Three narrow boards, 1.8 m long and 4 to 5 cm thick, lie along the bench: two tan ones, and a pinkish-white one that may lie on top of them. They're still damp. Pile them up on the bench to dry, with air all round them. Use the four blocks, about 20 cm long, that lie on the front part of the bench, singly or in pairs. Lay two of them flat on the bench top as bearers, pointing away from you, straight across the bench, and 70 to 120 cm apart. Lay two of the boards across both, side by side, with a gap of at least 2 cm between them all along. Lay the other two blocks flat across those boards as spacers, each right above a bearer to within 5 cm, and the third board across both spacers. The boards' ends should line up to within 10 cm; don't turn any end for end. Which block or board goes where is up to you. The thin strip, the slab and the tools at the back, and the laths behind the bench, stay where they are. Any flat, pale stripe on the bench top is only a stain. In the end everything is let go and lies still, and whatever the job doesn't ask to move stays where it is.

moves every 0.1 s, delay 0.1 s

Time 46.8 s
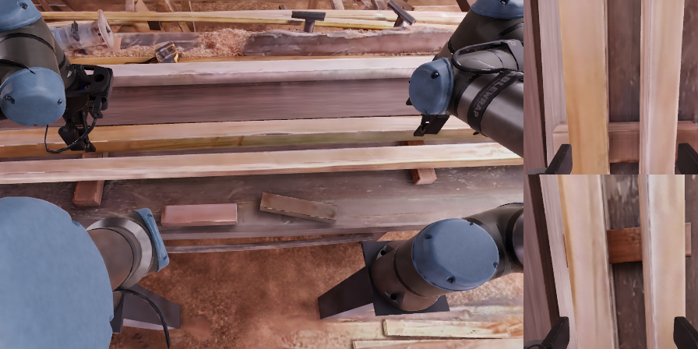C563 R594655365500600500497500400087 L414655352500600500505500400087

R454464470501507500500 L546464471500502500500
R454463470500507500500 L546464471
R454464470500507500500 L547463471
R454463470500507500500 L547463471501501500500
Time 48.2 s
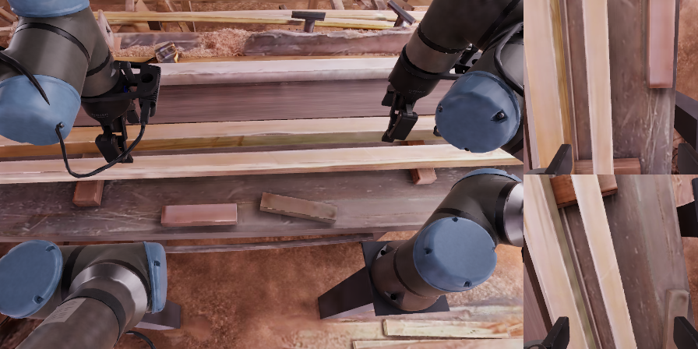C563 R568634347500600500483500401087 L443639335500600500503500400087

L556566476
L555568464
L548563456
L535551457
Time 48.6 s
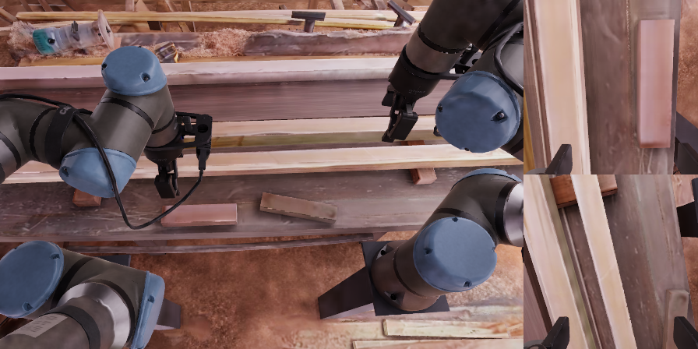C563 R568634347500600500483500401087 L462662326500600500503500400087

L522532469
L509514485
L502504496
hold
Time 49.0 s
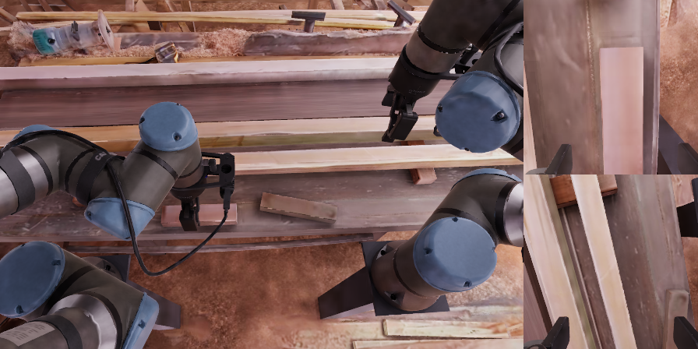C563 R568634347500600500483500401087 L470673316500600500503500400087

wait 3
R494504500
R478515497
R457531492
R439546482
R432555471
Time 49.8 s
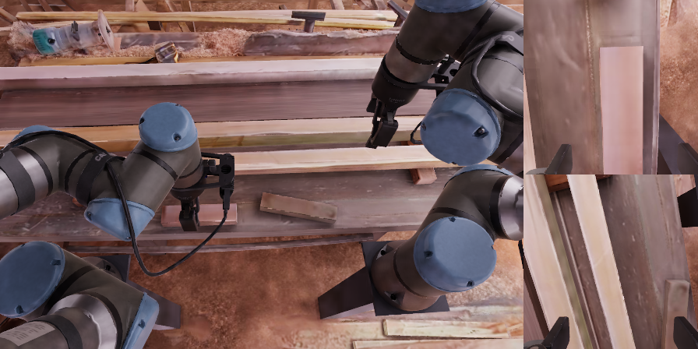C563 R559641346499600500483500401087 L470673316500600500503500400087

R433559459
R442557452
R454551450
R468540457
